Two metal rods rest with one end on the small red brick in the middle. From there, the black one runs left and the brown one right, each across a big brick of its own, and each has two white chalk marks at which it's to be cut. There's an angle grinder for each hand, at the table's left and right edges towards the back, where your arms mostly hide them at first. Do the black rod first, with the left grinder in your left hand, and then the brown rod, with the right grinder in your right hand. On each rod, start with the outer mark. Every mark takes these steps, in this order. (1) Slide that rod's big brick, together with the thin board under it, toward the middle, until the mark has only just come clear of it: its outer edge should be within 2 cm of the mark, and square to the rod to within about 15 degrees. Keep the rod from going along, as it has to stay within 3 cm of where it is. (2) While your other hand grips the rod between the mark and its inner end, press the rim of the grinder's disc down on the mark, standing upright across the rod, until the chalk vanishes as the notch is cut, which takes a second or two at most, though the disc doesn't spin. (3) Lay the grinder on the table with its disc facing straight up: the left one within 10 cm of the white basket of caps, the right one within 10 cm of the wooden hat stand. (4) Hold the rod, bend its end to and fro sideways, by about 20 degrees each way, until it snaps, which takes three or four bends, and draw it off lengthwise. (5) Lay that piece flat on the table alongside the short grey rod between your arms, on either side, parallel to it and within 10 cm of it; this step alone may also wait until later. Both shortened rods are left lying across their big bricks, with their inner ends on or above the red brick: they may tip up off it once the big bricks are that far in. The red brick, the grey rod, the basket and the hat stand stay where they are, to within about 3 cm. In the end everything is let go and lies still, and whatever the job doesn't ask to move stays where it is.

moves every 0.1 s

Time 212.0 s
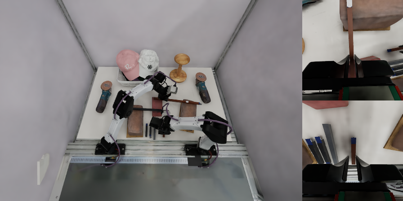C559 R522737327502593537600500494024 L533720384570569484478500403014

R499502500 L497505499
R499490500 L497505499
R500478500 L497505499
R500458498 L497505499
R498440496 L497505499
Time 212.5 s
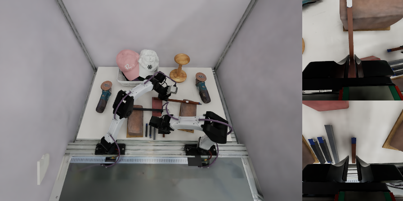C559 R521733328503593537600500494024 L533720384570569484478500403014

R501425494 L497505499
R507421491 L497506499
R526434494497505499500 L497505499
R540448497495511499500 L497505499
R552467501494515500500 L497505499
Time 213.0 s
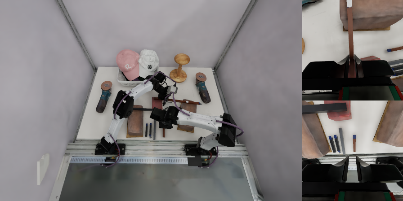C559 R524709330501592538599504489024 L533720384570569484478500403014

R555477505493518502500 L497505499
R549483505494517505500 L497505499
R548491504493516505500 L497505499
R546494503492515505500 L497505499
R543495504493513505500 L497506499
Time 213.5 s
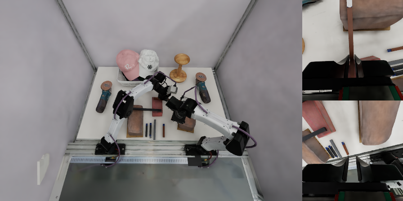C559 R543704336505594533592508462024 L533720384570569484478500403014

R542495504493512506500 L497505499
R541497504493511506500 L497505499
R539498503493511506500 L497505499
R532499501493513508500 L497505499
R525500499493514509500 L497505499
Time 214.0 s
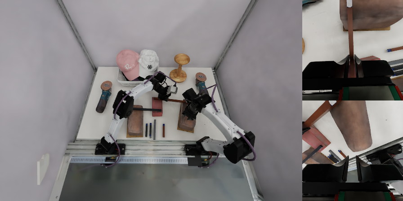C559 R560704341507597525579510440024 L533720384570569484478500403014

R520500498493516511509 L497505499
R517500498493518512509 L497505499
R516500498493519512512 L497505499
R514501498493520513506 L497505499
R514502499492521513509 L497505499
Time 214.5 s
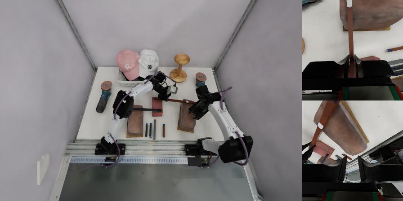C559 R570705344502598519558514420037 L533720384570569484478500403014

R513504499491522513505 L497506499
R513505500491523513508 L497505499
R512505501492523514505 L497505499
R512504502493524514509 L497505499
R512504503493524514506 L497505499
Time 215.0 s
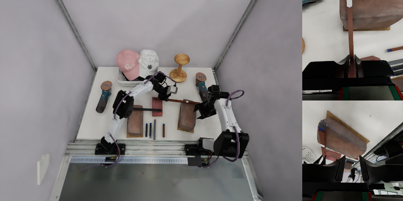C559 R579707346495599512529513405049 L533720384570569484478500403014

R512504504493524514509 L497505499
R512504504493524514506 L497505499
R510502505494523513509 L497505499
R508501505495521512506 L497505499
R505499505496518510500 L497506499
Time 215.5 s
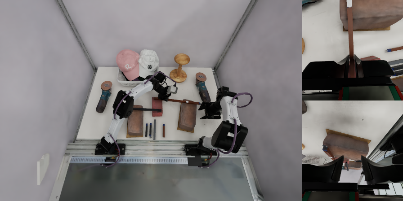C559 R587710348486599506499506400061 L533720384570569484478500403014

R500497504498512508500 L497506499
R500496504498510507505 L497505499
R500495504499509507505 L497505499
R502495505498511507500 L497505499
R503495505498511507500 L497505499
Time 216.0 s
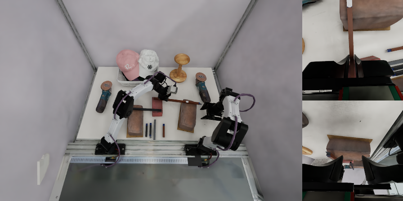C559 R589712349482598505486502401065 L533720384570569484478500403014

R502494506499511507500 L497506499
R501493505500509506500 L497505499
R498492505500506505500 L497505499
R496491504501503504500 L497505499
R495491504501502504500 L497505499
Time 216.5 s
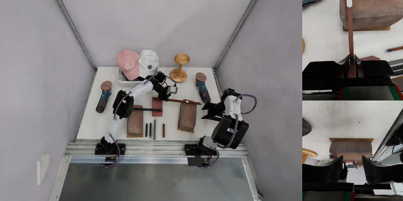C559 R591712349480598504478500402065 L533720384570569484478500403014

R495492503501501504500 L497505499
R495492503501501504500 L497505499
R495493502501501503500 L497505499
R496495500 L497505499
R497498499 L497505499
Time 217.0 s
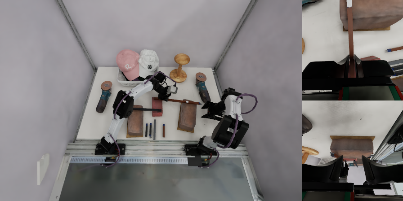C559 R590711350477597506477501403065 L533720384570569484478500403014

R498499499 L497505499
L497505499
L497505499
L497505499
L497505499
R500513500500500501500 L497505499
R500527501501500503500 L497505499
R500540501501500505500 L497505499
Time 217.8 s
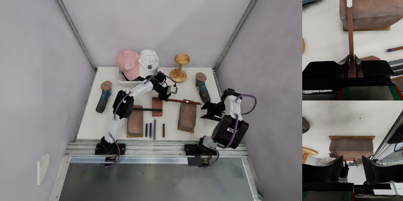C559 R589713350475597505476499403065 L533720384570569484478500403014

R500548502501500506500 L497505499
R502548505503499505500 L497505499
R502547508506498504500 L497505499
R499540509506498503500 L497506499
R495533509506498503500 L497505499
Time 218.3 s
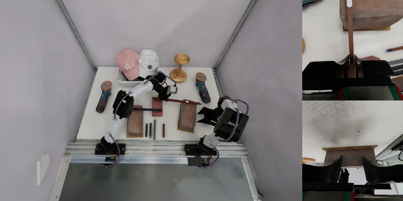C559 R588730349467594503475495403065 L533720384570569484478500403014

R490522511506498501500 L497505499
R485515510505498500500 L497505499
R484507508504498502500 L497506499
R484501505504499505500 L497506499
R487496503503500507500 L497506499
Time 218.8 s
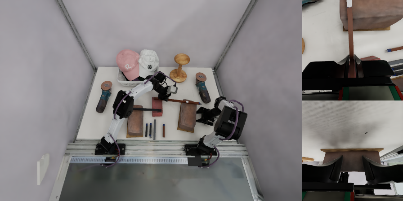C559 R585733352466594507476498403065 L533720384570569484478500403014

R486494501503500508500 L497506499
R484492500503500509500 L498502499500500500490
R482490500503500512500 L499498499500500499490
R479487500504500514500 L500495500501501497490
R476484500504499516500 L501491500502501496490
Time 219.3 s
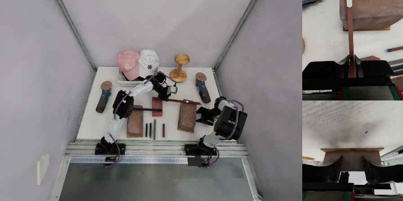C559 R585733352465593507476498403065 L533720384570569484478500403014

R473481501504500518500 L501487500502502494490
R470478501505500520500 L502484501503502493490
R467475501505500522500 L502484501502502494490
R464473502505499524500 L502484501502502494490
R460473503506499524500 L502484501502502494490
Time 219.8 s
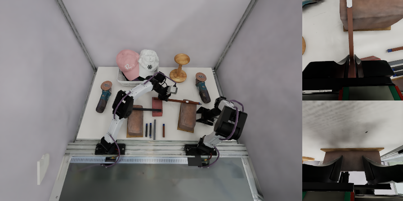C559 R585733352465593507476498403065 L533720384571569485478501403014

R457472504506499524500 L502483501502502494490
R453471506506499524500 L502483501501502494490
R450471507507498524500 L502483501501502494490
R446471509507498524500 L502483501501502494490
R446471509508498523500 L502483499501502494490
R448472509509497522500 L503483498501503494490
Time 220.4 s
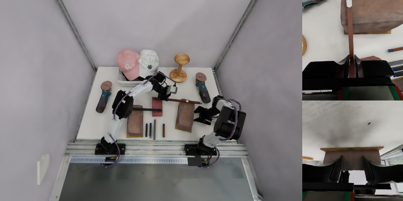C559 R580732353463593506475497403065 L533719384571568485478502402014

R450473509509497522500 L503483497501503495490
R452473510510497521500 L504483496500503495490
R453474510510497520500 L503484496500502495490
R454474510510497519500 L503484496500502496490
R455475511510496519500 L503484497500502496490
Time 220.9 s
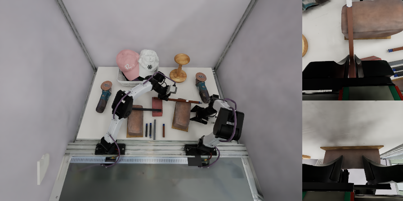C559 R574731355461592507476497403065 L533719384572568485478503403014

R456475512510496519500 L503484497500502496490
R457476512510496518500 L503484497500501496490
R458476512510496517500 L502485498500501496490
R459477512510496517500 L502486499501501497490
R461477512510497516500 L501488500
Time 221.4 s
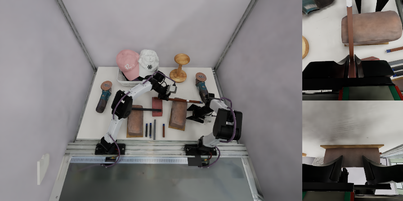C559 R568730357458591508478498403065 L533717383574565483476502403014

R462478512510497515500 L501490500
R462478511510497515500 L501491500
R462478512510496515500 L501491501
R475488507507497509500 L501492501
R485495503505498505500 L501493502
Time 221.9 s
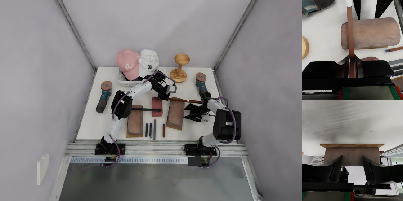C559 R563729358457590509477499403065 L533716383574565483476502403014

R493501500503499502500 L501493502
R494501500503499502500 L501493502
R498505499502499499500 L500497502500499500490
R501509497501499497500 L500502502500499501490
R503511496501500496500 L499506502499499503490
R505513495500500495500 L499508501499498503490
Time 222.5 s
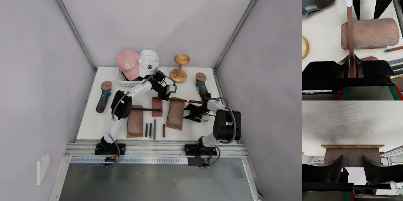C559 R564730358458590509477500403065 L533716383574565483476502403014

R506513496500500494500 L499510502499498504490
R507512496499500494500 L498514502499498505490
R508513496499500494500 L497516503498497506490
R508514495499500494500 L496518504498497506490
R506513495499500495500 L497517504499497506490
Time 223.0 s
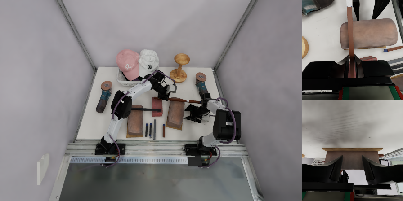C559 R565732357462592509477500403065 L533715382573566482476501403014

R505511496499500496500 L497518505499497506490
R503509497 L497519505499497506490
R503508498 L498518505499497506490
R502508498 L498518506499497505490
R502507498 L498519506499497505490
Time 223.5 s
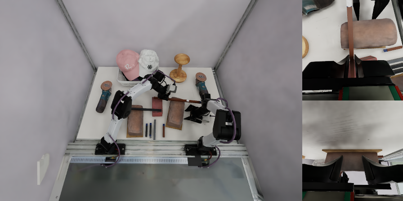C559 R566733357464593508477500403065 L533715382573566483476501403014

R502507498 L498520505499497505490
R501504499 L498519503499498505490
R501502500 L499517502498498504490
L500510501
L500509501
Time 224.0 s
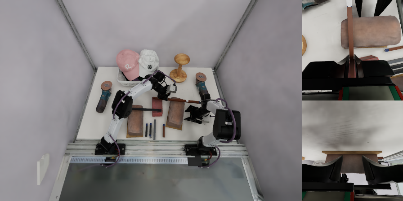C559 R567734356465593508477500403065 L532717383571568483478499402014

L500509501
L500509501
L500509501
L500508501
L500508501
L500508501
L500508501
L500508501
L500508501
L500508501
R502476498499500495500 L500508501
R505453497497500489500 L500508501
R509430498497500484500 L500508501
